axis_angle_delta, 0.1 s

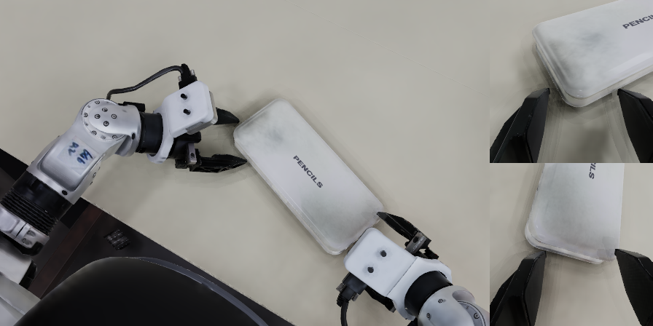R 281 -58 36, 39 65 -65, 90 -13 42, 52. L 308 146 22, 56 -66 -50, -75 -66 2, 52. Camera 72 -17 669, 31 19 -93, 53 -85 0

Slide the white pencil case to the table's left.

right position: 0.2 0.6 0.0; rotation: 0.95 0.17 -0.27 0.4; gripper: 5.1
left position: 0.0 -0.7 -0.1; rotation: -0.74 0.52 -0.43 0.1; gripper: 5.1
